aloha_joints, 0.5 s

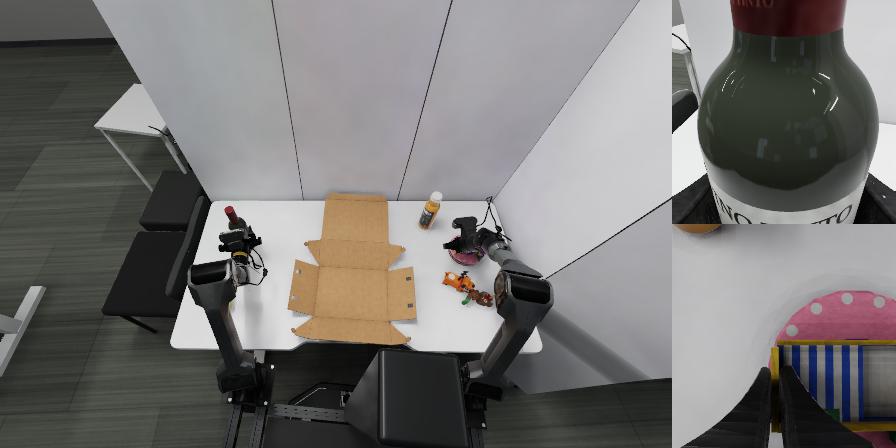R joints -9 116 -73 15 28 -31, 456 -362 64, 42 6 -91, 14 -99 0, 4. L joints 12 121 -46 0 -57 -1, 480 422 100, 94 23 -27, 24 -97 0, 60. Camera -83 47 1022, 55 3 -84, 3 -100 -1
[0.216, 2.115, -0.797, -0.004, -0.998, -0.021, 0.60, -0.157, 2.030, -1.270, 0.269, 0.491, -0.546, 0.04]

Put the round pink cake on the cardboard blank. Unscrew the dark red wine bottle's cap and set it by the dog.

[0.223, 1.995, -0.796, 0.015, -0.891, -0.031, 0.20, -0.158, 1.969, -1.314, 0.232, 0.590, -0.499, 0.00]
